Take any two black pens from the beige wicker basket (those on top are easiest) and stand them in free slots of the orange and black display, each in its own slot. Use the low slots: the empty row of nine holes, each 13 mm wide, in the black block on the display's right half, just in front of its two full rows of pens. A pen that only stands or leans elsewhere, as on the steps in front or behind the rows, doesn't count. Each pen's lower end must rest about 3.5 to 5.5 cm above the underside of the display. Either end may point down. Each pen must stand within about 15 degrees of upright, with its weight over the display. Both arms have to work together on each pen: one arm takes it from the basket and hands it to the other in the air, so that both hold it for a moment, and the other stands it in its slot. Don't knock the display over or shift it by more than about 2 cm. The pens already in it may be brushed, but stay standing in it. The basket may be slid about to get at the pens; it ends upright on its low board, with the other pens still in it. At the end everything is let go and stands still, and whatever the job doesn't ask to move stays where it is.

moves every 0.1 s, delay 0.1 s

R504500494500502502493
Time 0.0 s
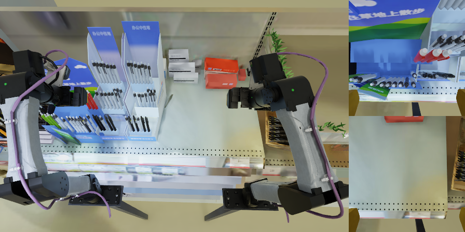C561 R556657348500588547600502497093 L403658354500589546600500498093

R508501488501504503493
R517503472502510508490
R524501457504515512494
R531501442509523516490
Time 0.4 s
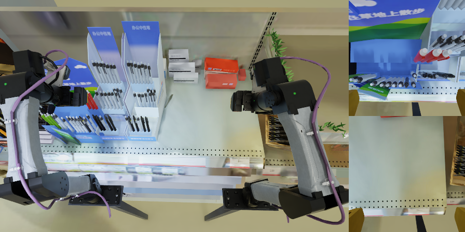C561 R561660342501589546599505489081 L403658354500589546600500498093

R533504434511528519493
R531515433511534518490
R528521438510537517493
R522532448507538515490
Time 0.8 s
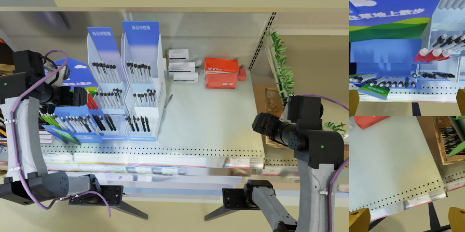C561 R574662319507581558587524457068 L403658354500589546600500498093

R520539456505540514493
R516549468503538514490
R517552476504538514493
R522557489505535515490
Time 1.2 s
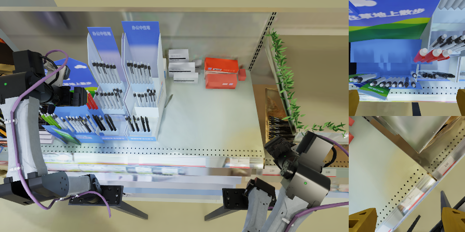C561 R583678305525582552552534421055 L403658354500589546600500498093

R528558500508532515493
R537556516511521514490
R545551525515515512494
R552545534518508511494
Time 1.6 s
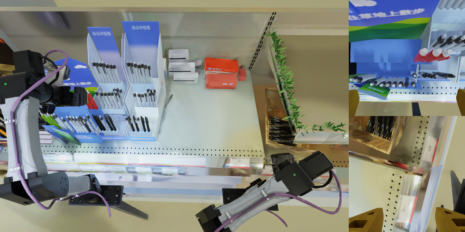C561 R592701304524587544511543410043 L403658354500589546600500498093

R557542538521505510500
R557536541523502507500
R557531541525502503500
R555526541526501500500
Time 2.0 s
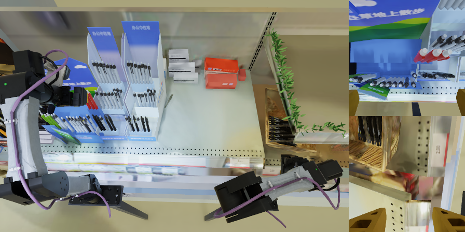C561 R606719312510584554494554416040 L403658354500589546600500498093

R553524539527501499500
R549523538527501498500
R547522537528500497500
R541519533526500496500
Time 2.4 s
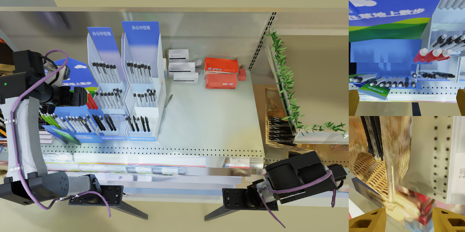C561 R618733321504573569487568428040 L403658354500589546600500498093

R538514529525500496500
R533503524521500494500
R530496520518499493500
R523489515514499493500
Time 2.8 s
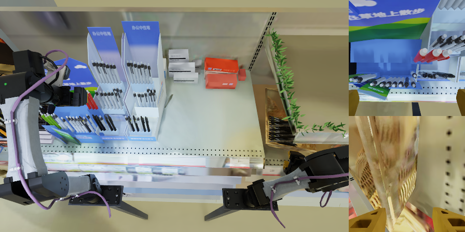C561 R625742327504561579485578440040 L403658354500589546600500498093

R516488510510499495500
R509489507508499497500
R506491505506499499500
R505492504505499499500
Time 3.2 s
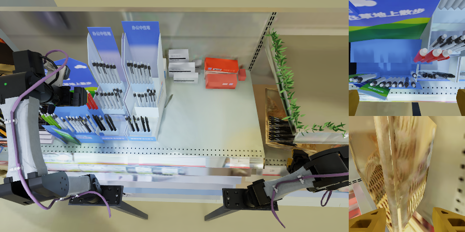C561 R628740328507557582489582444040 L403658354500589546600500498093

R505493504505499500500
R504495503504499500500
R502497502
hold
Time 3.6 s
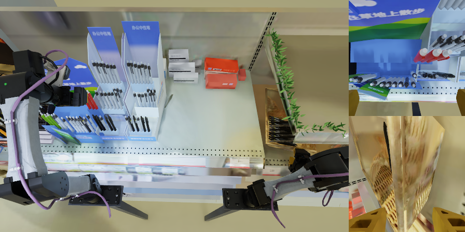C561 R629739329507554584490584447040 L403658354500589546600500498093

hold
hold
hold
hold
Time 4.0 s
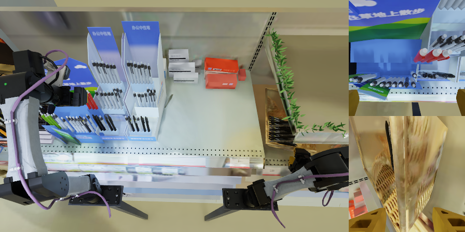C561 R629739329506553584490584447040 L403658354500589546600500498093

R500504506
R501508512
R502514521
R503517528
R506515528499501497500
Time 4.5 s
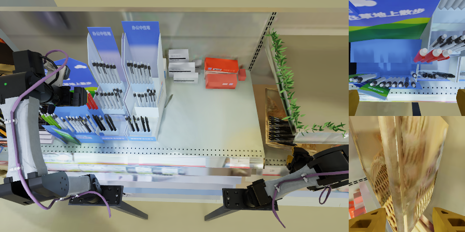C561 R628743334503553585487584448040 L403658354500589546600500498093

R510512525499503496500
R512506517499503495493
R512503511499503495493
R509501506498503495500
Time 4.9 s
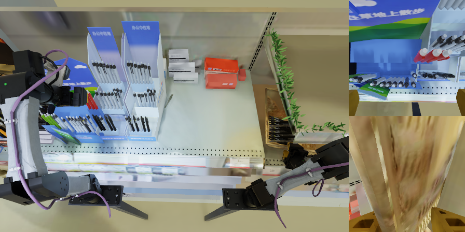C561 R629746340503552585487585449034 L403658354500589546600500498093

R506502504498502496500
R504502501495503496500
R503502498493504495500
R502502492487507494500
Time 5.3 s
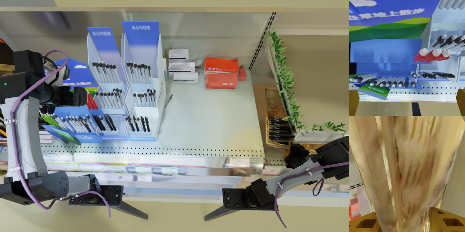C561 R630746340506553584486584448034 L403658354500589546600500498093

R500500486483510492500
R497498477476514490493
R496500469470517489493
R496504461463519487490
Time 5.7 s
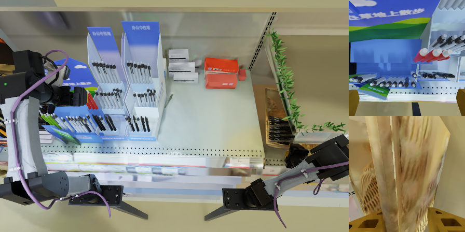C561 R630744337518565574489576436027 L403658354500589546600500498093

R496508453458521486494
R503512445455518483490
R511515436453514481493
R522517431458507483491
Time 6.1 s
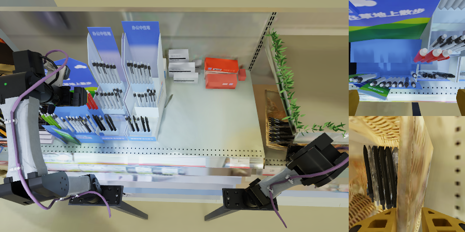C561 R632741332539576551494558419015 L403658354500589546600500498093

R528518428461500485494
R533517430468493490487
R534517436474487495490
R533518447479482499494
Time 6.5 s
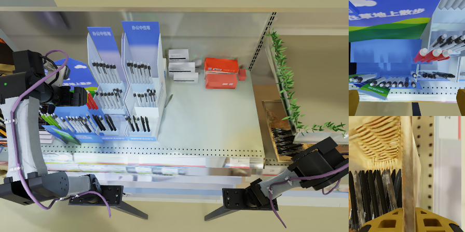C561 R646741317551578537503541409006 L403658354500589546600500498093

R528519456483478502495
R522519467485475504495
R519519473487474505495
R515520477488476506495
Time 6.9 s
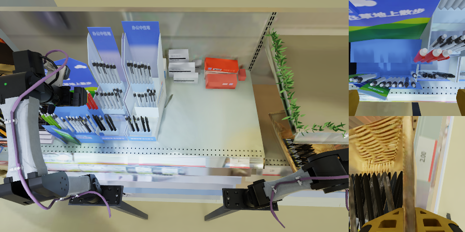C561 R662741307547578541523535409006 L403658354500589546600500498093

R512520480489478506495
R506520483490481506495
R502520485491483507495
R496519487491487507495
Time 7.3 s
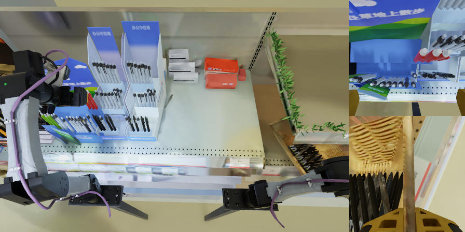C561 R671742303541578547541531414005 L403658354500589546600500498093

R492519489492491508496
R486519490492495508496
R484519490492497508496
R483519490492498508496
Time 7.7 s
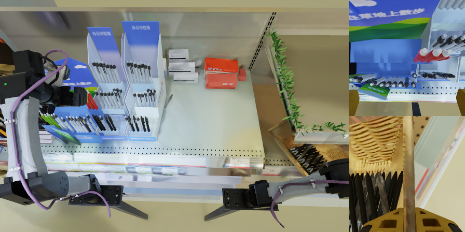C561 R673742303538579549546530417005 L403658354500589546600500498093

R484519490492499507496
R484518490492499507522
R484518490493499507522
R483511488494499507516
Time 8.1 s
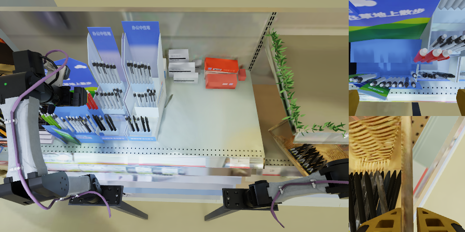C561 R671745301534582547546529416026 L403658354500589546600500498093

R488496488496500504500
R488473485
R486456481
R497455504496497489500
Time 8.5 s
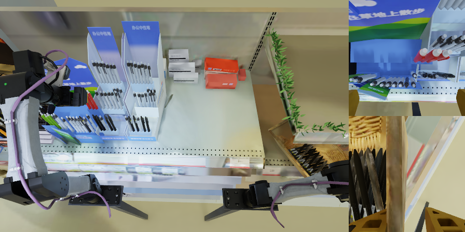C561 R666745297527586544544529415026 L403658354500589546600500498093

R511463531492493480500
R515487556490490475495
R517504569490490471495
R510513558494493478491
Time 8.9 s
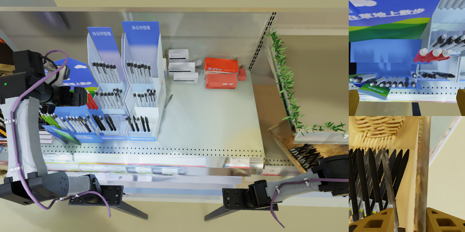C561 R665742307536586536557511418022 L403658354500589546600500498093

R503521547497495486494
R500517531500498493495
R499511522502499495500
R502499517504500495500
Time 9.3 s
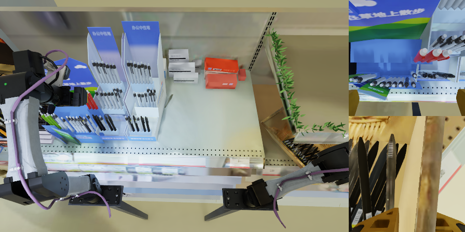C561 R664750317538586533562503422015 L403658354500589546600500498093

R501499513504500496500
R500498512503500496500
R500498511503500497500
R500498511503500497500
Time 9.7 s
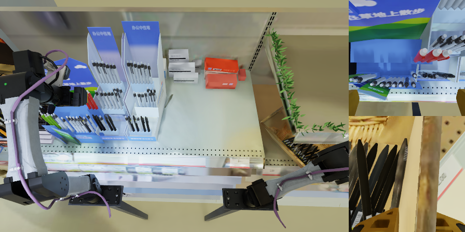C561 R664751317539586534562503422015 L403658354500589546600500498093

R500498511503500497500
R500498510503500497500
R500498508502500498500
R502498504
